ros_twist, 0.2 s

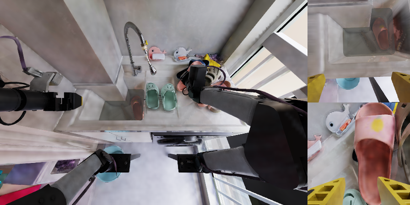R 465 -221 145, 86 -18 -48, -41 -80 -44, 43. L 232 357 249, 49 -1 -87, -1 -100 1, 94. Camera 53 -1 556, 49 0 -87, 0 -100 0

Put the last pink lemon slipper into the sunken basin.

right_twist: {linear: {x: 0.002, y: -0.003, z: 0.000}, angular: {x: 0.00, y: -0.01, z: 0.01}}
right_gripper: {position: 0.044}
left_twist: {linear: {x: 0.000, y: 0.000, z: 0.000}, angular: {x: 0.00, y: 0.00, z: 0.00}}
left_gripper: {position: 0.094}
